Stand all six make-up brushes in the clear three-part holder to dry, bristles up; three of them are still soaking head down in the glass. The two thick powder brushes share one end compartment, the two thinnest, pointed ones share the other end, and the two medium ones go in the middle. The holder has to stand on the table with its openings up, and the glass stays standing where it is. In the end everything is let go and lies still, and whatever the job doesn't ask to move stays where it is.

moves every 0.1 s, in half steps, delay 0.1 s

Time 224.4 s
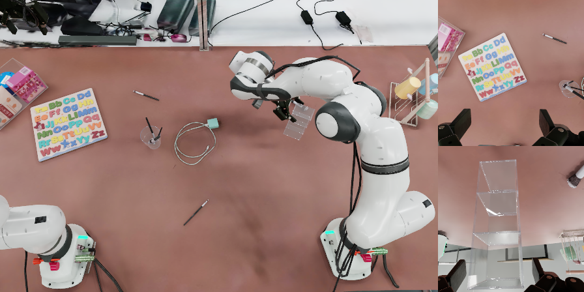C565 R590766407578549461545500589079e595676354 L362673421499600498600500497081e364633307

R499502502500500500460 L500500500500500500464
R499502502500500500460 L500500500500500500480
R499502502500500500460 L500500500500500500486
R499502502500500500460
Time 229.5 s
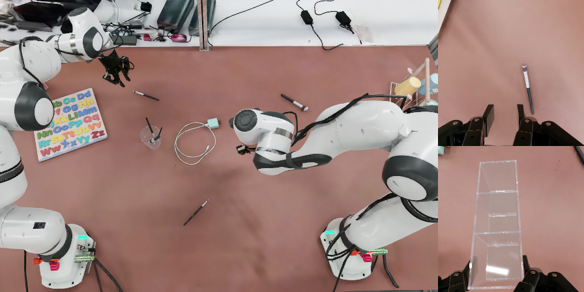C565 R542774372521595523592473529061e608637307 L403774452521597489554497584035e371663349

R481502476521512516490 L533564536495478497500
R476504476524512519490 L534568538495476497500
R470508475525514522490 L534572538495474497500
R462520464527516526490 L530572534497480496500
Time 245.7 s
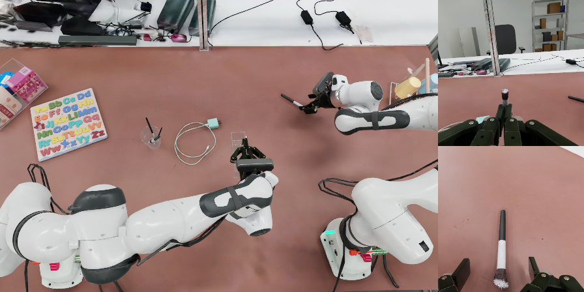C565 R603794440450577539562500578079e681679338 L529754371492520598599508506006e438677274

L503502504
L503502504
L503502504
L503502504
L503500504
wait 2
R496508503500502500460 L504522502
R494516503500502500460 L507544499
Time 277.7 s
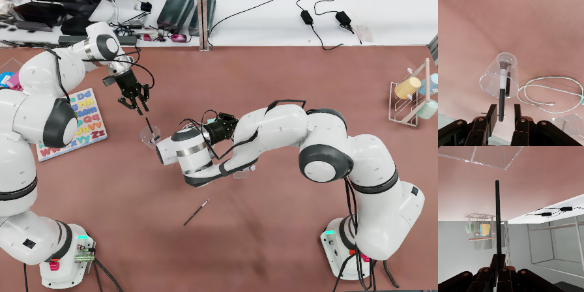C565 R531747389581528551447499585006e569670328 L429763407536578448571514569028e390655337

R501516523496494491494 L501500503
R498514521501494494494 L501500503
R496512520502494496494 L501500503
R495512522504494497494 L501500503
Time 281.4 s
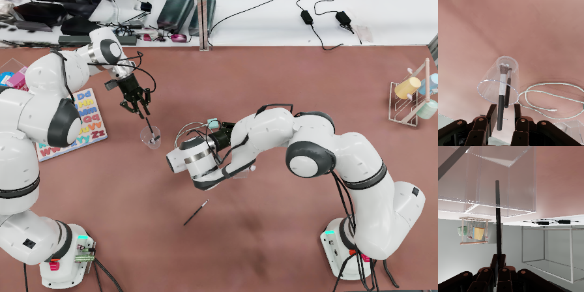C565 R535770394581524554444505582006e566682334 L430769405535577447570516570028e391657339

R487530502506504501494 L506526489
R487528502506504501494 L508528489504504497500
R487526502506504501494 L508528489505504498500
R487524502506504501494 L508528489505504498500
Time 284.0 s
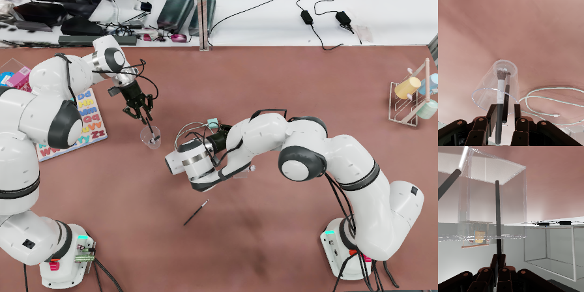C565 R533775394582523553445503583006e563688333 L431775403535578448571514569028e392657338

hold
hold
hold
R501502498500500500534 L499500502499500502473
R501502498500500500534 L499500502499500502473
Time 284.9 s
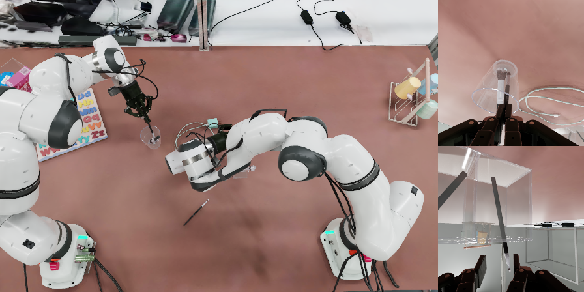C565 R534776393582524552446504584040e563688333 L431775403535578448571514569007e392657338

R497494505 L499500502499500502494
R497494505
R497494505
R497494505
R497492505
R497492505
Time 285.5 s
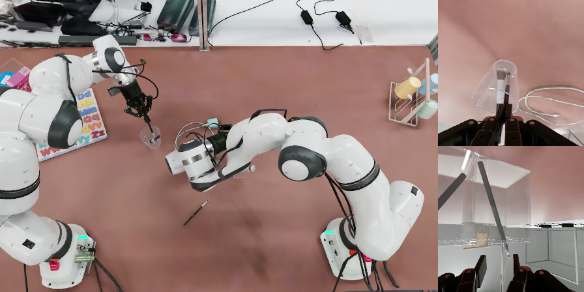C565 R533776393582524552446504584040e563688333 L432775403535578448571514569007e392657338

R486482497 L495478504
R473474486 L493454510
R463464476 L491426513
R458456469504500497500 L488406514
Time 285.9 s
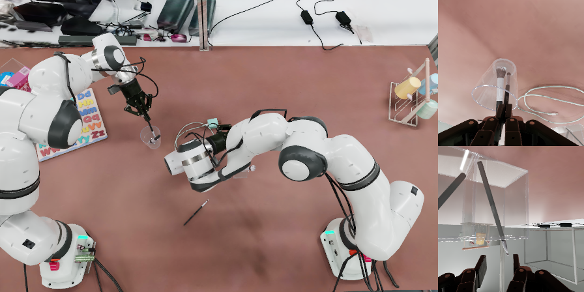C565 R532775393581525553445503583040e563687333 L432772404535578448570514570007e392657338

R455452465 L487396511
R465434443514504503500 L485376510498500499494
R476418422525506509500 L485362510
R489402401535510514500 L502352505491498495494
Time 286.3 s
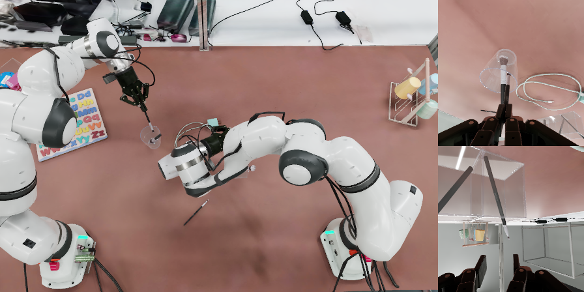C565 R526767387580523556444495582040e562684328 L430755408536577448570515570007e389654337

R502392386538510518500 L517348498486496493494
R503394386540510519500 L543358487477494488494
R505400392541510521500 L568368479469490481494
R500412405542510522500 L588388474461488475494
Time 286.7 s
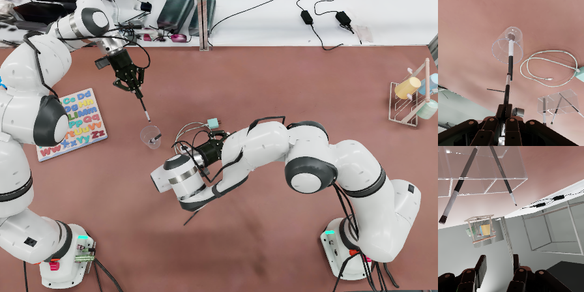C565 R523751372579519558448471580040e562677321 L434733407540571442568519570007e386653336

R495426416542510522500 L595406473457488475494
R486438427541510521500 L597434479455488474494
R481448433541510521500 L598452482454490476494
R488466451527510514500 L571474490467494481494
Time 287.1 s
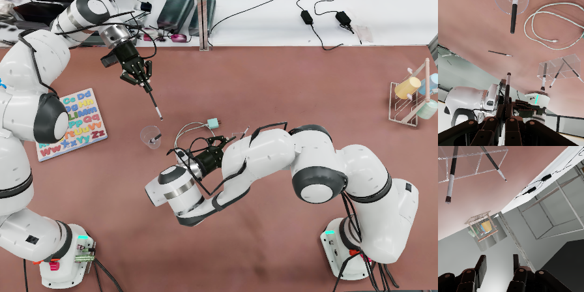C565 R521741362577515562453446570040e562671315 L447719402551552431566527570007e385656340

R479470455527512517500 L569482489466494482494
R471468456530512520500 L575478486463492480494
R462466455537512524500 L587480480456492477494
R453466452539512525500 L593488479454492476494
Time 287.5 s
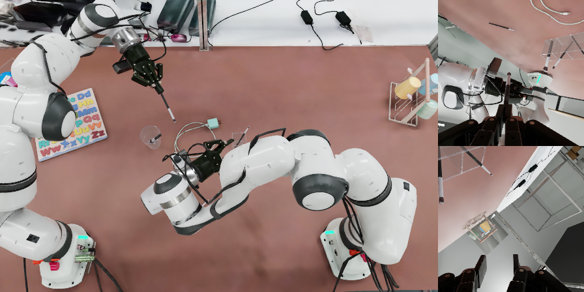C565 R518735357576512564461430560040e560671310 L458718399557534426566535567007e387662344

R446472456541510526500 L593506479452494475494
R441480462542510524500 L592516480451494477494
R451492472530510516500 L565512489465496481494
R448500482529508513500 L561520491466498482494
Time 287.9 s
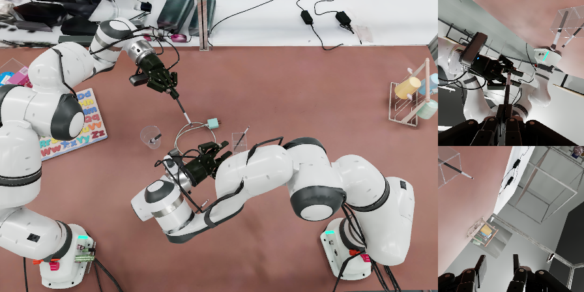C565 R512730353575510565471417547040e558673306 L470720395561514422567542561007e389668348

R445504489530508516500 L561524491465498481494
R449506489528508515500 L555518495468496483494
R443508493530508516500 L558532492466498482494
R437512494532508517500 L560542493466498482494
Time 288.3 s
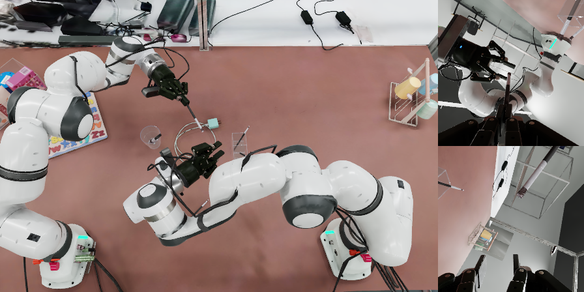C565 R505730353575507566480408533040e554680302 L479727392562496422570548553007e392678353

R439514495530508516500 L555538495469498481494
R434524506534508518500 L548536498473498483494
R428534516536508521500 L542530502476498485494
R443532510529508518500 L529514506481498488494
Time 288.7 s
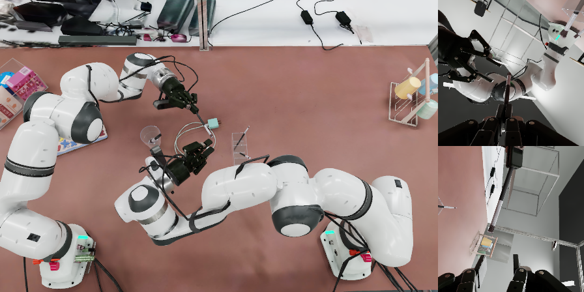C565 R496730357573503568488402517040e549691299 L486736390562482423573551546007e394688356

R468538526526508518500 L518498509489498492494
R488534539525506518500 L510486512492498494494
R498522538519506515500 L506478514496496495494
R513510541514504512500 L507476513497496494494
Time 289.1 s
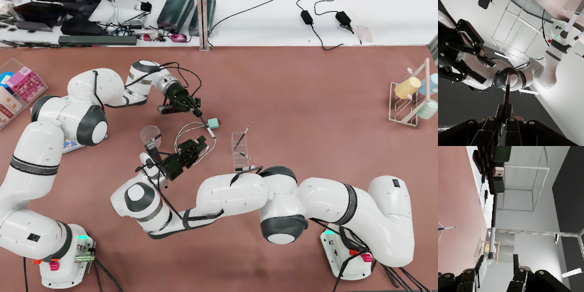C565 R493735364574500567496400504040e546703299 L487738390561479424574551544007e395693357

R522506536509502509500 L506478510497496494494
R527504530506502505500 L506484505496498495494
R529502522 L505492503
R524498510 L503498499
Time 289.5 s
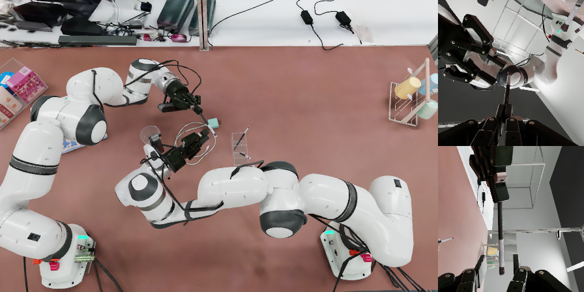C565 R495736370575499566499400499040e547703302 L488736391561477425574550545007e394693357

R521498502
R520500497
R521504495
R522506496494502503500
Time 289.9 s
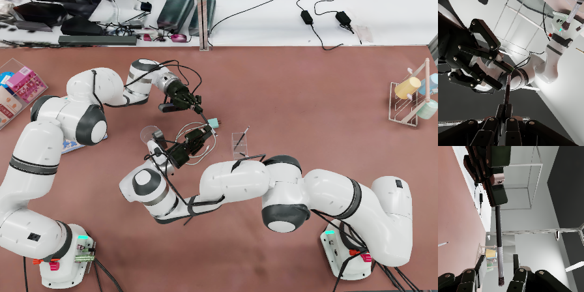C565 R497735373575497566498400498040e548698305 L488735391561476425574550545007e394693357

R524508497494502503500
R525506500494502503500
R521506495494504503500
R516506491494504503500
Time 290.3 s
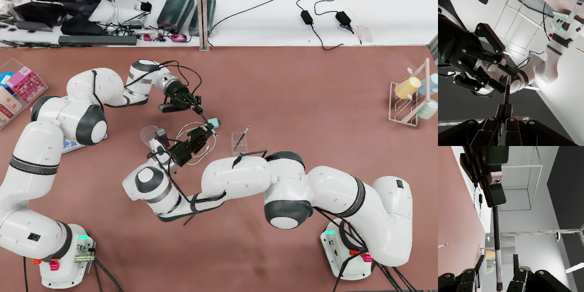C565 R499735375574497567498400498040e549695306 L488736391561476425574550544007e394693357

R512508486494504503500
R508510484494504503500
R508510484494504503500
R508510484495504504500
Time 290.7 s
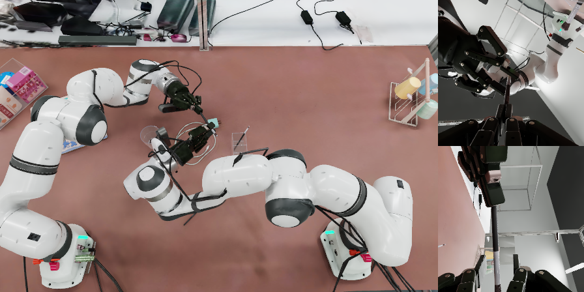C565 R500735375574497567498400498040e549693307 L488736391561476425574550544007e394693357

R507506488
R503502490
R501500494
hold
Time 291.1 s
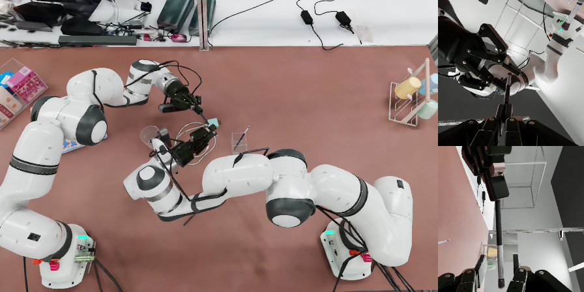C565 R501736374575500566500400500040e550692307 L488736391561476425574550544007e394693357

hold
hold
hold
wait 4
R499498502500500500460
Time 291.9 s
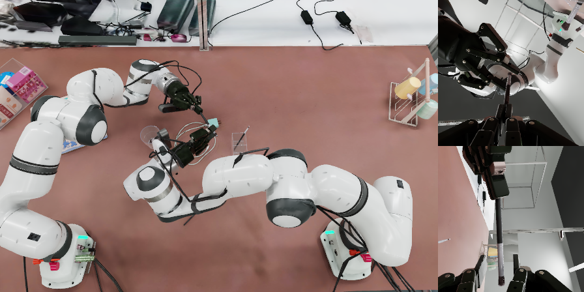C565 R501736373575500566500400500040e550692306 L488736391561476425574550544007e394693357

R499498502500500500460
R499498502500500500462
R499500502500500500479
R499500502500500500493
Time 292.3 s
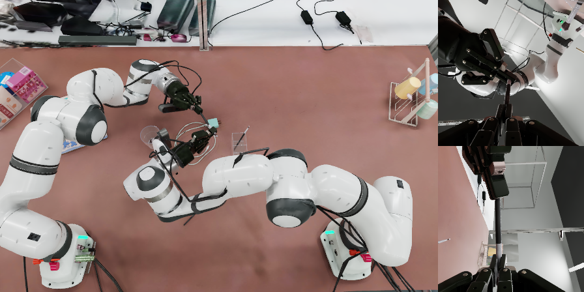C565 R501736374575500566500400500007e550692306 L488736391561476425574550544007e394693357

R499500502500500500493
R500500500500500500493
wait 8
L500500500500500500525
L500500500500500500525
L492500516500500500525
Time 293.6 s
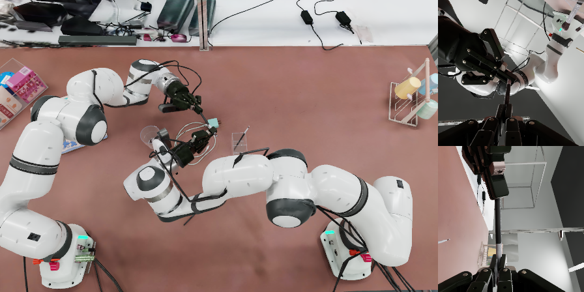C565 R501736374575500566500400500007e550692306 L488736391561476425574550544019e394693357

L481500533500500500512
R501500498 L468502551
R503500495 L459506564
R513500480497500496493 L459502544508502506500
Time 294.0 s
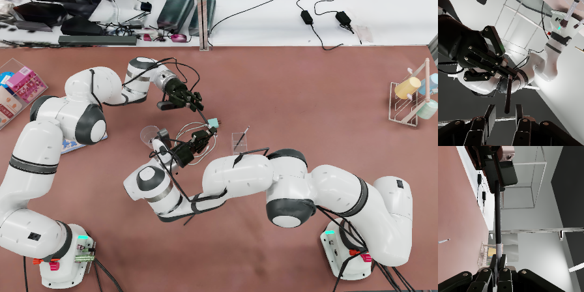C565 R501736374575500566500400500007e550691306 L485734395562476425574549546032e393694358

R525498466494500495493 L461496518518502514500
R530498468485498485493 L474486473527504521500
R533496477479496480493 L484476435536504526500
R529494488477496479493 L493474424537502524500
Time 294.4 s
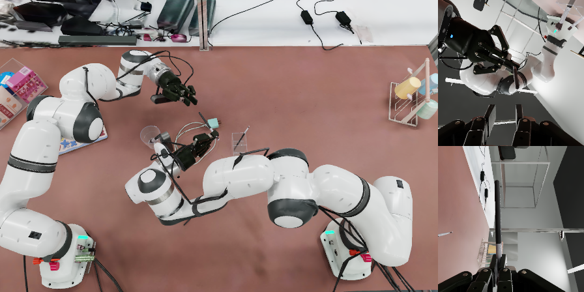C565 R503738370575501566497400505007e550689306 L481733398562483424573548549032e391692358

R529496497471496473493 L496476410541500529500
R529502504464494470493 L490480402545500530500
R523504508469496477493 L486494423535498523500
R525506509467496476493 L479498428537498524500
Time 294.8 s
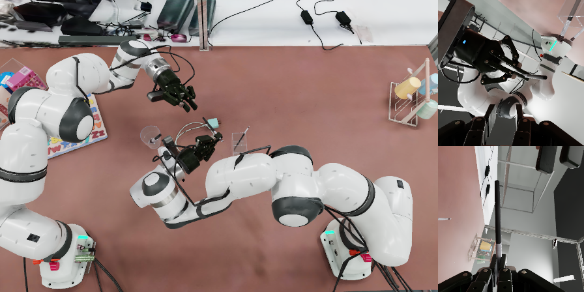C565 R507738369574500567484403517007e552685306 L482727387561504421570545556032e392672349

R526506507465494472493 L474508434541498526500
R527506505459494467493 L467518438546500529500
R529506504457492466493 L466516439550502529500
R530506502456492463493 L464516445552504530500
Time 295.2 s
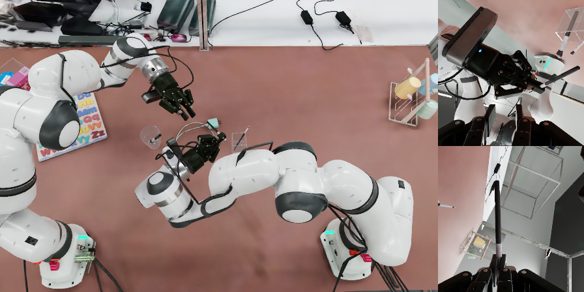C565 R510739369574500568471410532007e554682308 L480726378559525423565541563032e392656337

R532506503456492463493 L461518450554504531500
R532504503456492463493 L458522460554506531500
R531504505456492463493 L455524465553506528500
R529504504456492463493 L455528474550508529500
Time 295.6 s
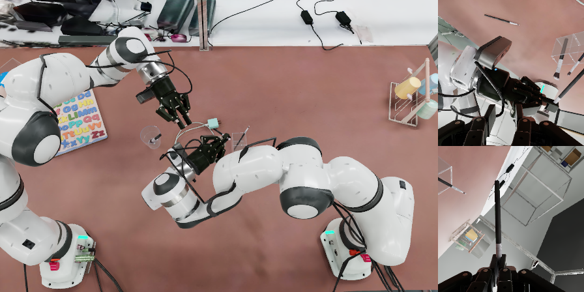C565 R514741370572501569454426549007e556678309 L476728370550552431563534570032e389644323

R529504504456492463493 L451532481550508529500
R529506504456492463493 L451536490549508531500
R528506503456490463493 L451538494549508531500
R528504503457490462493 L451540503549508532500
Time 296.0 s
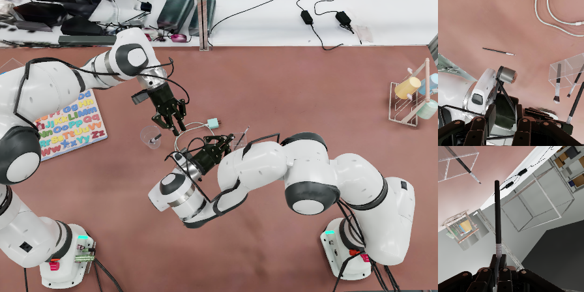C565 R518743370571502571439451562007e559674311 L470733367536576445564523573032e385637311

R529504502457490462493 L451544511549508532500
R528502503459490462493 L450550521546508533500
R528502503459490462493 L447556531546508533500
R525510504462490464493 L448562543544508532500
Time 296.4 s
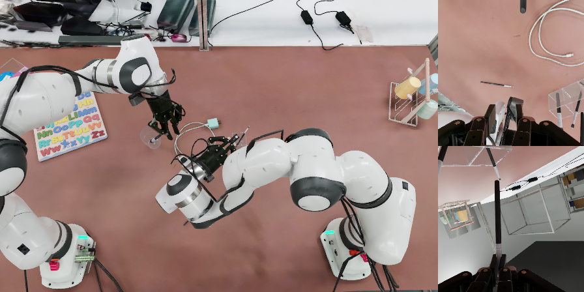C565 R522744371569503572430477568007e561671312 L463741368519591462566517573032e383635305

R521518502463490467493 L449566550543508530500
R514518503473492474493 L459552544534504522500
R508522502482492484493 L464548542528504519500
R502524501489494492493 L468544540523502517500
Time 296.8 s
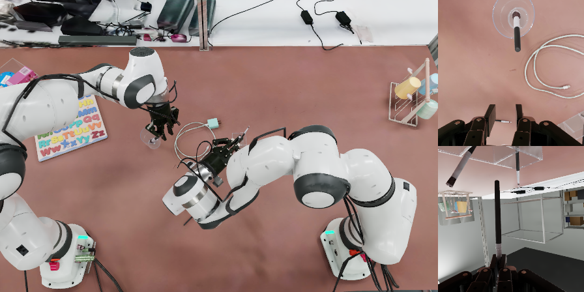C565 R526748371568504573427496568007e563669313 L456751373505597477568513572032e384634304

R496524503491494495493 L474542541522502514500
R493522501493496496493 L479540539520500513500
R492522503493496496493 L486534535517500511500
R492518503495498497493 L491530529513498509500
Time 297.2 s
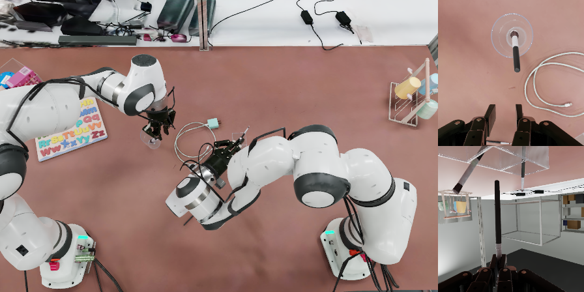C565 R527750371567504574426498567007e563669313 L451757376499599484569512571032e384635304

R492514503 L495526527511498506500
R489512503 L497524528509498505500
R489510503 L495522527509496505500
R489508503 L494520529507496504500
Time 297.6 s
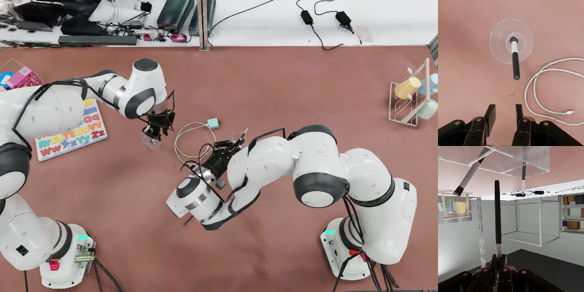C565 R527751371567504574426499567007e563669313 L450760377498599486570512571032e385635305

R489508503 L494520529507496504500
R489508503 L494518529507496504500
R489506503 L494514529507498504500
R488502505 L495510527507498504500
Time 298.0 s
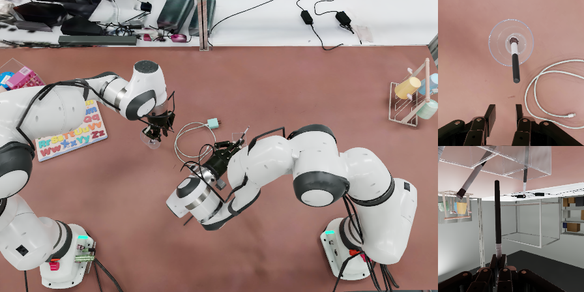C565 R527752370567506574426500567007e563670314 L450762377497599486569512571032e386635306

R488498505 L495506527508498502500
R490496506 L497504528508498502500
R494496503 L495504527508498502500
R497496501 L495504527507498504500
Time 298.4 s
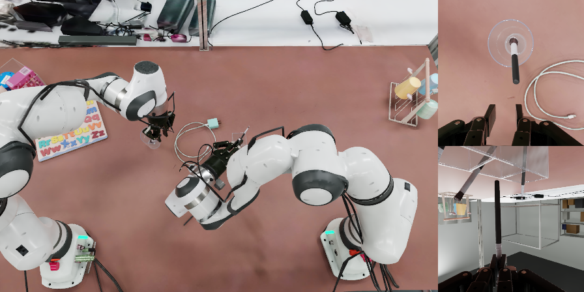C565 R525753371567506574425500567007e562670315 L450762378497599487570511571032e386636306

R500496500 L496504520505496503500
R501496498 L499504515
R501496498 L503502508
L503500506
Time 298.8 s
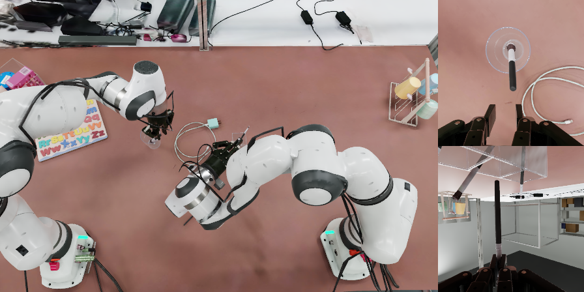C565 R525752371566505575425500567007e562671315 L449763380497599489569510572032e386636307

L504498505
L505496503
L504498502
hold
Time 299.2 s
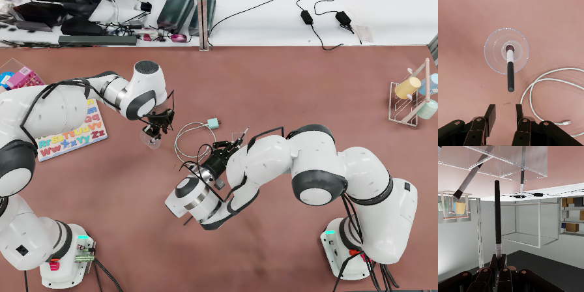C565 R525752371567505575425500567007e562671315 L449763381497599489568510572032e386636307

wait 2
L500500496
L500498496
L500498496
L500498496
L500498496
L499498497
R498520499 L496506503
R497542496 L494512508
R497568494 L491522513
R492586494499500502493 L491528518
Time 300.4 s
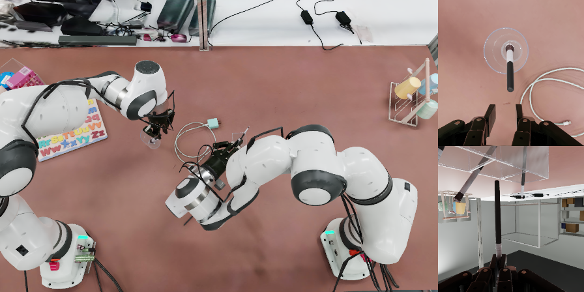C565 R526754371567505574425501567007e562672315 L449763381496599489568511572032e387636308

R489574494 L492524519
R490568497 L493524521
R489558499502500505493 L492524523
R491546500502500505493 L493520521
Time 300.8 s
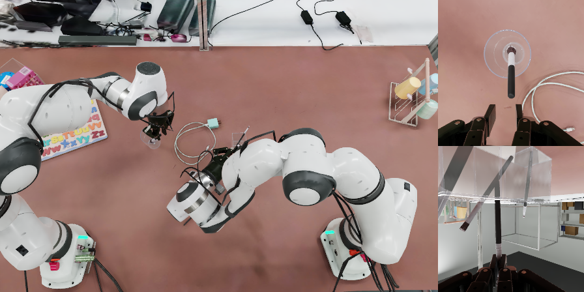C565 R525765369567505574425503567007e558679316 L448767382495599488567513573031e388637309

R492542503503498506493 L491522522503504495500
R492538503503498506493 L492522520503504495500
R495534502503498506493 L492522520503504495500
R495530502 L491522518503504495500
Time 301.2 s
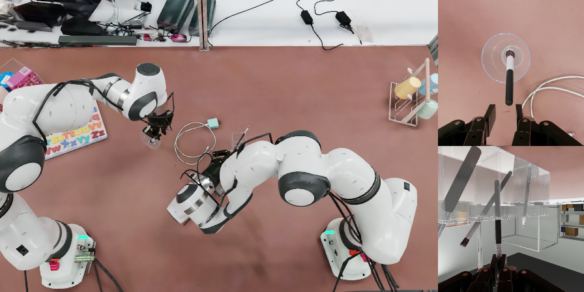C565 R525769369566506575425503566007e557682317 L447769383495599488567512573031e389638310

R495526502 L490522515503506495500
R494526503 L488522514503506495500
R494524503 L488524514503506495500
R495524502 L486524513503506495500
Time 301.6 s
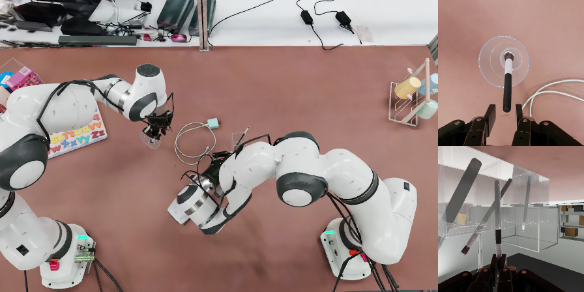C565 R525772369566506575425502566007e556683317 L446771384494599488567512574031e390639312

R495520502 L487520511501506494500
R495516502 L489514508501506494500
R495512502 L492510507501504494500
R495510502 L495506506501504494500
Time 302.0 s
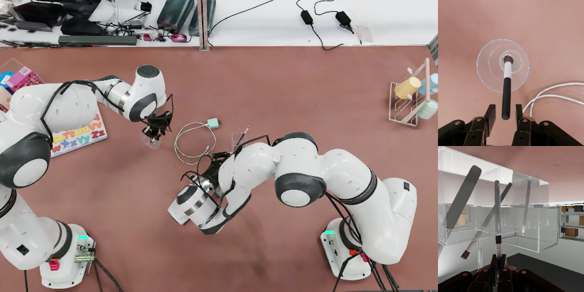C565 R525773369566506575425502566007e555685317 L445773385494599488567513573031e391639313

R496510503 L495506506501504494500
R496508503 L495506506501504494500
R499506502 L495506504501504494500
L498504499
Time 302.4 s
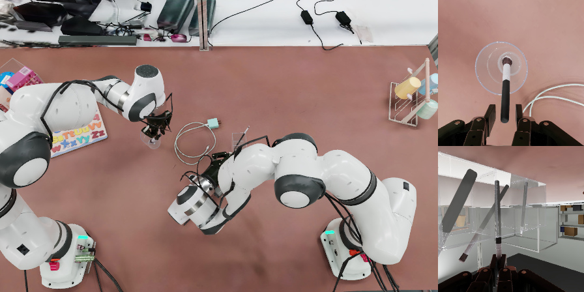C565 R524774370566506575425500566007e555685316 L444774386495599489568511572031e390639313

L503502495
L505500494
L505496494
L505496496
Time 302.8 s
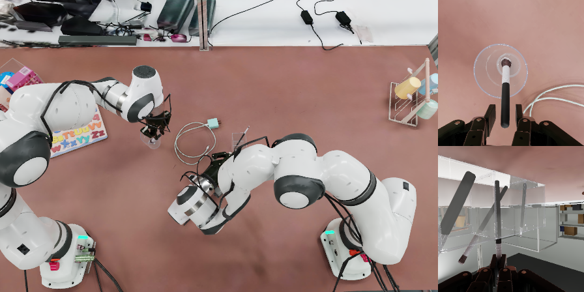C565 R524775370566506575425500566007e555685316 L444775386496599489569510572031e390639313

L504496497
L504496497
L501496498
L501496498
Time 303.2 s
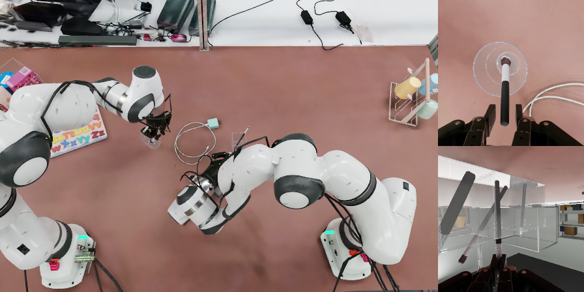C565 R524775370566506575425500566007e555685316 L445775386497599489569510572031e390639313

L500496500
L500496500
R501500498498502499533 L500496500500498500469
R501500498498502499533 L500496500500498500469
R501500498498502499532 L498496499500498500470
R501500498498502499520 L498498499499498502487
